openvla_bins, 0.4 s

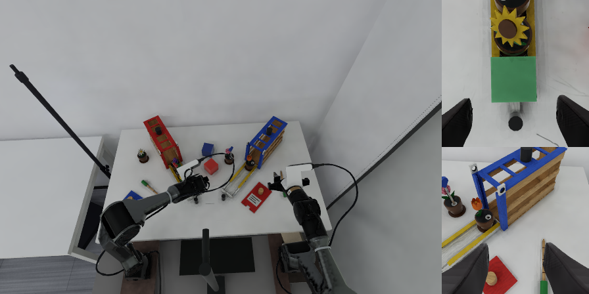R 232 107 894, -9 -36 93, 99 -11 5, 45. L -127 176 1000, -20 23 95, 85 -44 28, 69. Camera 1032, -2 -56 -83

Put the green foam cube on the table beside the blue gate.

128 128 128 128 128 128 128 120 139 163 128 128 128 200
